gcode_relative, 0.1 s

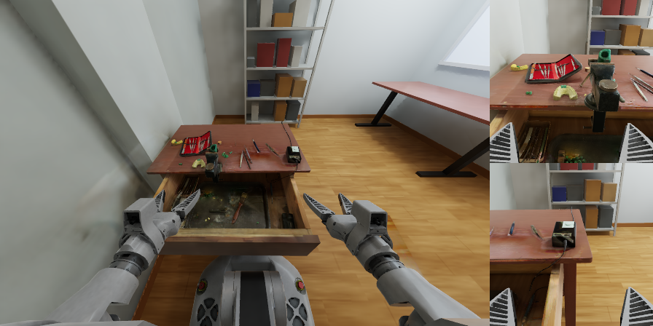R 346 -261 79, 93 -1 -36, -1 -100 0, 119. L 352 259 98, 95 0 -33, 0 -100 1, 119. Base. Camera 54 24 512, 74 0 -67, 0 -100 -1

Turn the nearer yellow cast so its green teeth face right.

M100 (base) 4.3 -2.5 0.0
